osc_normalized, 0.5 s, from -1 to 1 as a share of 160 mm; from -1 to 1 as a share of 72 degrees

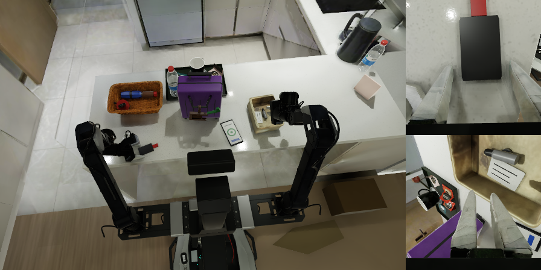R 449 -338 121, 64 12 -76, -75 -8 -65, 16. L 343 328 12, 20 -62 -76, -95 -30 0, 64. Camera -141 27 1065, 46 -3 -89, -10 -100 -2

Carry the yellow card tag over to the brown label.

[0.009, -0.001, 0.106, 0.000, 0.000, 0.000, 0.66, -0.006, -0.004, -0.012, 0.000, 0.000, 0.000, 0.54]
